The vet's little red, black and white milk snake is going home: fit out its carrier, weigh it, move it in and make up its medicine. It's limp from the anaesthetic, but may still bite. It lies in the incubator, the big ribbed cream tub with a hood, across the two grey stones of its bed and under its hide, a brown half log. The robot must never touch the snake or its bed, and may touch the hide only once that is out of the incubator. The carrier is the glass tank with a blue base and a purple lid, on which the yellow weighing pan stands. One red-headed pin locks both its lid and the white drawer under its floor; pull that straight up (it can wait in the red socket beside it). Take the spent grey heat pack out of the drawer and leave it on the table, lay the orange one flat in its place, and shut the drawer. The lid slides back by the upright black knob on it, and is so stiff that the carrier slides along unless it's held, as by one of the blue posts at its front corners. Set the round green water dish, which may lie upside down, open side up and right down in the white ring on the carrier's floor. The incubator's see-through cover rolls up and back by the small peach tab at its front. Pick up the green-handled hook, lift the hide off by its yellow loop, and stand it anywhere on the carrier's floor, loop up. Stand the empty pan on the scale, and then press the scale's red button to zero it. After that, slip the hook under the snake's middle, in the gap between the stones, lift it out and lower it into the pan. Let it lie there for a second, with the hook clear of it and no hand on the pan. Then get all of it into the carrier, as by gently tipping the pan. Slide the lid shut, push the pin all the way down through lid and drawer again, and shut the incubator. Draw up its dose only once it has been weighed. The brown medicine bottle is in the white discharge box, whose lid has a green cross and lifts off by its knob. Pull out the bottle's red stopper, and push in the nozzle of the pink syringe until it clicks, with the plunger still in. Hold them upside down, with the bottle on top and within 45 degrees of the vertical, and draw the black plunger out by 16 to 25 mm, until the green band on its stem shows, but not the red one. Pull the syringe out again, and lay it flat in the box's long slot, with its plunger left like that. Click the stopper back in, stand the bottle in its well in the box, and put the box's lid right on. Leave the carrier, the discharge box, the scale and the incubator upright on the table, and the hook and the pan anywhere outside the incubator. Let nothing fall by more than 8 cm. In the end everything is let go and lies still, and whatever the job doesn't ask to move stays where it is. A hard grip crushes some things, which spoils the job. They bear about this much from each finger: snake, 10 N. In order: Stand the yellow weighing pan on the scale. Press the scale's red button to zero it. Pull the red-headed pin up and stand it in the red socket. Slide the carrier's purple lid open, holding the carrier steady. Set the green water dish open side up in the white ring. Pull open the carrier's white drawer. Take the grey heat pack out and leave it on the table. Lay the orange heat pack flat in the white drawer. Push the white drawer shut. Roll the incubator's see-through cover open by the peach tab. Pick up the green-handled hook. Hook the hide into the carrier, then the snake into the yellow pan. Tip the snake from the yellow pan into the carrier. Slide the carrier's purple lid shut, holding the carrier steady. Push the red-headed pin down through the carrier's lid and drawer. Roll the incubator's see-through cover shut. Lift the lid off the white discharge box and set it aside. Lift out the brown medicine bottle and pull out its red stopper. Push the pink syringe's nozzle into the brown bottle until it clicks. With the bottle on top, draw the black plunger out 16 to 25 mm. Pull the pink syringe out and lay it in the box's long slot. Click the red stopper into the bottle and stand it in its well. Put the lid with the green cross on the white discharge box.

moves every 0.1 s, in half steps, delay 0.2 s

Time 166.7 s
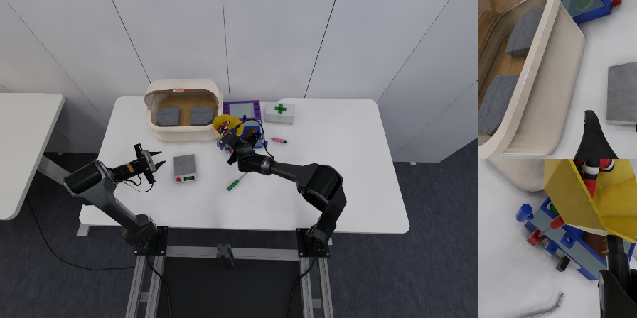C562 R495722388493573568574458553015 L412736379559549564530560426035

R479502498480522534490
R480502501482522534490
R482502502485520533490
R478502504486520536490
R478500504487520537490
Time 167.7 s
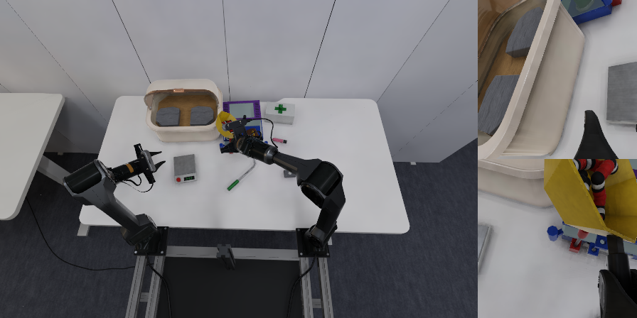C562 R490725389478582553595504532015 L412736379559549564530560426035

R484510502492516531490
R484510502494516530490
R486512503494514530490
R486512503496514531490
R488512504497514529490
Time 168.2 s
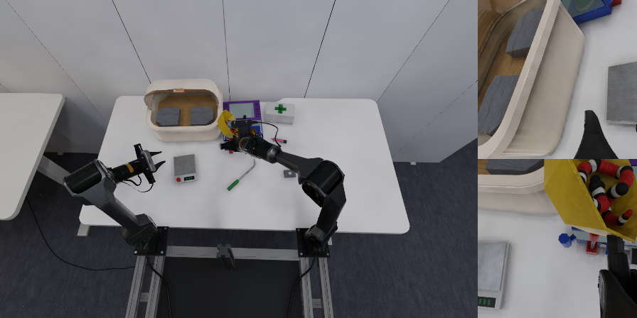C562 R488727390469580552595524520015 L412736379559549564530560426035

R488510504497514529490
R488510504498512528490
R489510505498512528490
R491510503498510528490
R493506503498508528490
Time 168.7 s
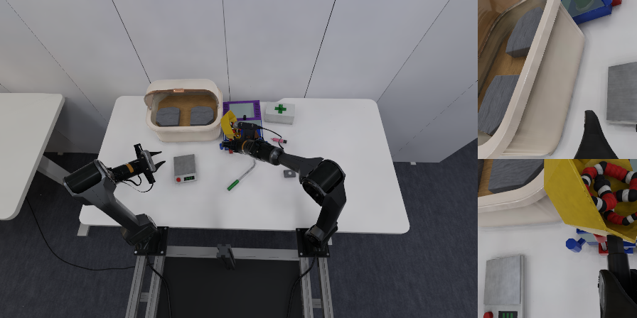C562 R488731390462575554591540509015 L412736379559549564530560426035

R498502503498506528490
R501500503499504526490
R500496500501502527490
R498490496503498528490
R498486496502498530490
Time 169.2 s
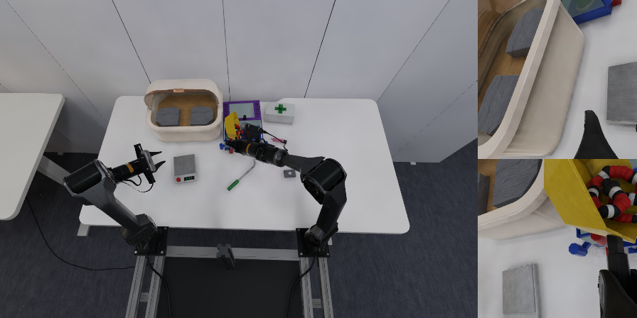C562 R489734391453569555584554502015 L412736379559549564530560426035

R502484497502498530490
R504484498500498529490
R503482495500498529490
R503484495501498527490
R503484495501498527490
